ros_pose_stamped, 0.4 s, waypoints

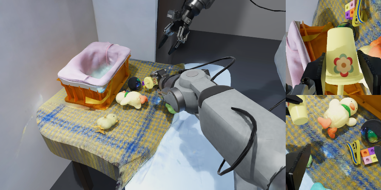R 423 -162 219, 41 51 -75, 70 -70 -9, 74. L 432 -22 160, 53 -69 -50, -42 30 -86, 35. Camera 291 561 601, 22 -73 -65, -96 -29 0
right_pose: {position: {x: 0.4229, y: -0.1618, z: 0.2186}, orientation: {x: -0.871, y: -0.343, z: -0.306, w: 0.173}}
right_gripper: {position: 0.0742}
left_pose: {position: {x: 0.4321, y: -0.0217, z: 0.1595}, orientation: {x: -0.341, y: 0.795, z: -0.485, w: 0.125}}
left_gripper: {position: 0.0349}

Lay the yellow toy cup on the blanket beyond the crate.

right_pose: {position: {x: 0.4338, y: -0.0687, z: 0.2136}, orientation: {x: -0.825, y: -0.493, z: -0.179, w: 0.210}}
right_gripper: {position: 0.0616}
left_pose: {position: {x: 0.4379, y: -0.0519, z: 0.1527}, orientation: {x: -0.309, y: 0.697, z: -0.606, w: 0.226}}
left_gripper: {position: 0.0000}
